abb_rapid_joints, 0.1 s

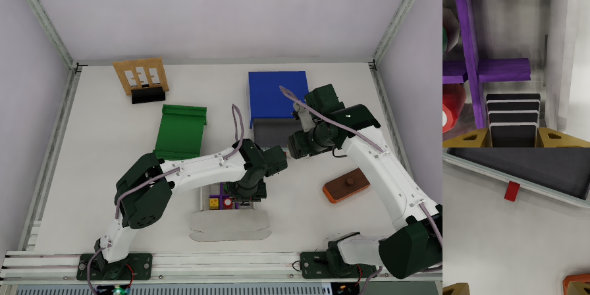R joints 19 76 74 -68 0 2, 267 -211 193, 33 11 -94, 31 -95 -1, 47. L joints -64 119 96 -66 0 -65, 175 -56 60, 1 -1 -100, 0 -100 1, 23. Camera -168 6 954, 50 0 -87, -1 -100 -1
T_ROB_R: MoveAbsJ [19.4,75.5,73.5,-67.9,0.1,2.1], vmax, fine, tool0;
T_ROB_R: g_MoveTo 47.4;
T_ROB_L: MoveAbsJ [-64.4,119.3,96.2,-66.1,-0.4,-64.6], vmax, fine, tool0;
T_ROB_L: g_MoveTo 22.5;

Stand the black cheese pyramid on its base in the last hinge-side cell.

T_ROB_R: g_MoveTo 47.7;
T_ROB_L: MoveAbsJ [-64.4,119.9,93.9,-63.9,-0.5,-64.6], vmax, fine, tool0;
T_ROB_L: g_MoveTo 18.1;
